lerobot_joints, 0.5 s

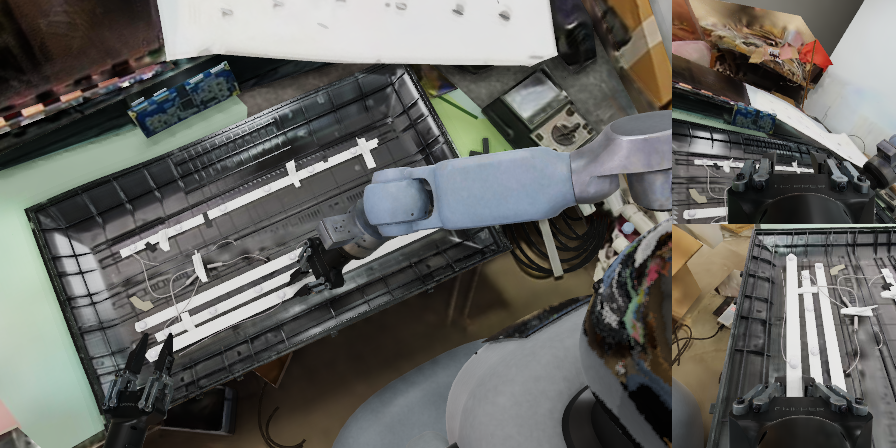R joints -18 71 -54 74 24 -27 -25, 380 147 36, 3 60 -80, 100 -6 -1, 19. L joints 99 -19 -17 -85 -90 -25 48, 363 363 226, 76 -62 -19, -48 -73 48, 43. Camera 68 232 1350, 28 -15 -95, -47 -88 0
{"right_j1.pos": -18.4, "right_j2.pos": 71.2, "right_j3.pos": -53.9, "right_j4.pos": 74.2, "right_j5.pos": 24.1, "right_j6.pos": -26.6, "right_j7.pos": -25.1, "right_grip.pos": 18, "left_j1.pos": 98.8, "left_j2.pos": -18.7, "left_j3.pos": -17.4, "left_j4.pos": -85.3, "left_j5.pos": -90.1, "left_j6.pos": -25.5, "left_j7.pos": 48.5, "left_grip.pos": 42}

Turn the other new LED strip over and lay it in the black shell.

{"right_j1.pos": -18.9, "right_j2.pos": 71.8, "right_j3.pos": -54.3, "right_j4.pos": 72.2, "right_j5.pos": 23.7, "right_j6.pos": -25.0, "right_j7.pos": -25.0, "right_grip.pos": 0, "left_j1.pos": 98.7, "left_j2.pos": -18.7, "left_j3.pos": -17.5, "left_j4.pos": -85.2, "left_j5.pos": -90.0, "left_j6.pos": -25.5, "left_j7.pos": 48.5, "left_grip.pos": 43}
